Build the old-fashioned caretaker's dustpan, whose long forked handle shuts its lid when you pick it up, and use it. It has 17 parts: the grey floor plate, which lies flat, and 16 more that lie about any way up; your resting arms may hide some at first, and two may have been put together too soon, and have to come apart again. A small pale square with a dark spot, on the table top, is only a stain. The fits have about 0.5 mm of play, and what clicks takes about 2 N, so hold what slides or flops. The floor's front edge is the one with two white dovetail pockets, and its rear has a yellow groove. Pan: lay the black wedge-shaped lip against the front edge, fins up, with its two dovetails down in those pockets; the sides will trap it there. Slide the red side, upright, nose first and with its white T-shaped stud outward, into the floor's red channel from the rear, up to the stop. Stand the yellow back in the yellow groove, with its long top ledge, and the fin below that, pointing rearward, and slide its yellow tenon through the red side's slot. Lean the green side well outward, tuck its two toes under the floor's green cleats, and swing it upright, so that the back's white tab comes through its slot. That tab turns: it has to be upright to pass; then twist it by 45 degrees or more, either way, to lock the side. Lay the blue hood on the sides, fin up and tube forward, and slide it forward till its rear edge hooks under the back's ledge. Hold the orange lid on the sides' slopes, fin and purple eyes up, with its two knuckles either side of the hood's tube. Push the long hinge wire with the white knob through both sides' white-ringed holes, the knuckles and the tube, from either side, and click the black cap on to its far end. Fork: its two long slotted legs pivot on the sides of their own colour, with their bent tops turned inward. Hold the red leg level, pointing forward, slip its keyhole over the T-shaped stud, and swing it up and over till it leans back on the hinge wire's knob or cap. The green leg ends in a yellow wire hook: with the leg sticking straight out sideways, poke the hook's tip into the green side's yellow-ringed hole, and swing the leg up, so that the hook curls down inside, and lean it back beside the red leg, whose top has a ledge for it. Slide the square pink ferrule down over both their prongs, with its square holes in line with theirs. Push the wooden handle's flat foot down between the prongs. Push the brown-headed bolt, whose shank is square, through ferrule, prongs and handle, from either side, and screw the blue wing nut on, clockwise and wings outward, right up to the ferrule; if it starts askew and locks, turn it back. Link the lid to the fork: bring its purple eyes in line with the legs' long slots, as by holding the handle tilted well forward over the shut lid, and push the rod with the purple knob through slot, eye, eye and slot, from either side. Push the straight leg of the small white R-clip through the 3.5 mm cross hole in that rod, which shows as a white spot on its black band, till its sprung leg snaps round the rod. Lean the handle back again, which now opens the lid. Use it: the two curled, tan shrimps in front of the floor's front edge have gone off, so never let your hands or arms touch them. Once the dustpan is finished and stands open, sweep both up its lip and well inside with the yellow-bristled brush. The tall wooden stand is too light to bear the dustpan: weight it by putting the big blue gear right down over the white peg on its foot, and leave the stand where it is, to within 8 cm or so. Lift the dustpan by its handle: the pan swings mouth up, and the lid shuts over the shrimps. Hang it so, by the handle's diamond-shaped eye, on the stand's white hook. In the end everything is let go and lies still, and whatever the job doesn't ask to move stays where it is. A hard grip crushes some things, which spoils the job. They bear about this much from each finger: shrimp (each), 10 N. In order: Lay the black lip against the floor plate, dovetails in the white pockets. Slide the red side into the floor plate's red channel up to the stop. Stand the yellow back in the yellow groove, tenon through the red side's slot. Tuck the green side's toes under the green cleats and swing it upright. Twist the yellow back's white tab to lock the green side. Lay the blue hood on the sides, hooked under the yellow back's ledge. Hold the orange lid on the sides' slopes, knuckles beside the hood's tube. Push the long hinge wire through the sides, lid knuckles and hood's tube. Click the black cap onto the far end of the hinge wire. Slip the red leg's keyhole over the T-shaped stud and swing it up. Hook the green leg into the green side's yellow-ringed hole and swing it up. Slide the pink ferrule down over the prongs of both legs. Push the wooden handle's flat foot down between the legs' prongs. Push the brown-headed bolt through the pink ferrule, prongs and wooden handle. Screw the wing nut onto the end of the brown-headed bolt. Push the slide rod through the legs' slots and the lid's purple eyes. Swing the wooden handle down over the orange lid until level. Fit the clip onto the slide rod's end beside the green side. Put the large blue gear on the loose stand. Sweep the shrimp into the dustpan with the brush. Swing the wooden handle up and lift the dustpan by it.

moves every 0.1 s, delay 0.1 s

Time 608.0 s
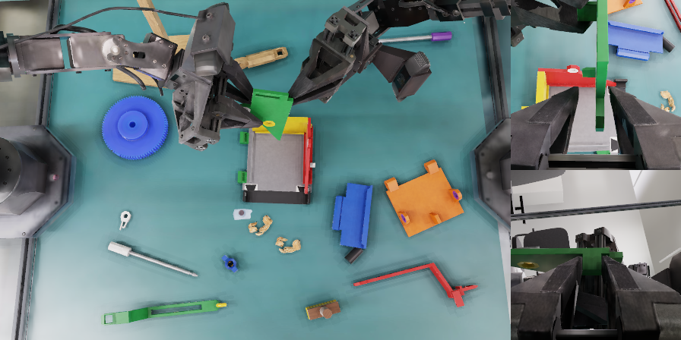C577 R505630308437478426515403517014 L495641305578559479490479403021

L504495498
L504495498
L503497498
L502499499
hold
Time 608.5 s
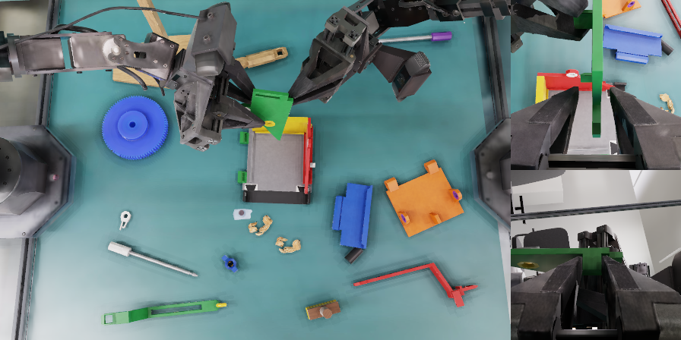C577 R505630308437478426515403517014 L496640305579558479490479403021

hold
hold
hold
L500500499499499500479
L499500500500499500479
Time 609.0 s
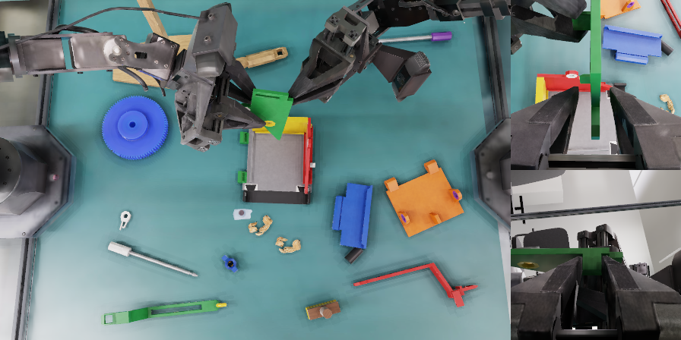C577 R505630308437478425515403517014 L497640305579558479489480403009

L500500500500499500492
hold
hold
hold
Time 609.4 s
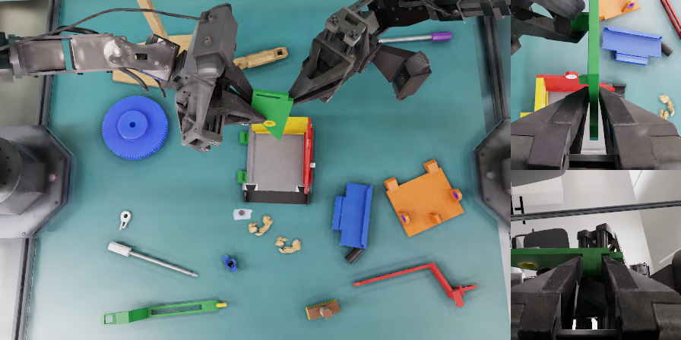C577 R505630308437478425515403517013 L497640305579558480490480403004

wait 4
R500500499500500500514
R500500500500500500511
R500500499500500500508
hold
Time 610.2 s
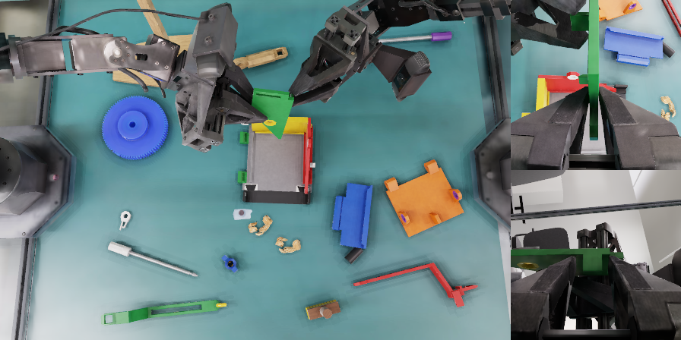C577 R505630308437478426515403517023 L497640305579558480490480402004

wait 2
R506502507
R511503512
R512504515
R512505517
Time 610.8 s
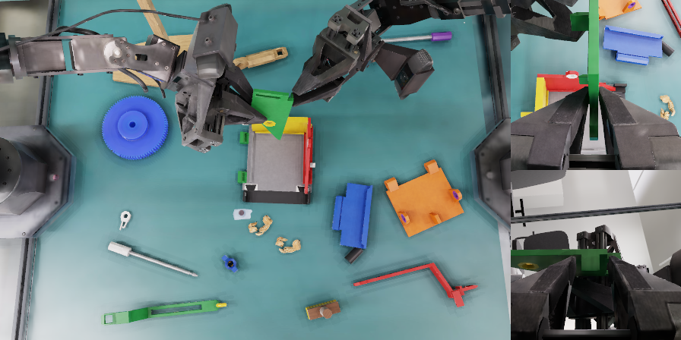C577 R506630309438478425515403517023 L497640305579558480490480403004

R510505514
R509505511
R508505510
R507505509
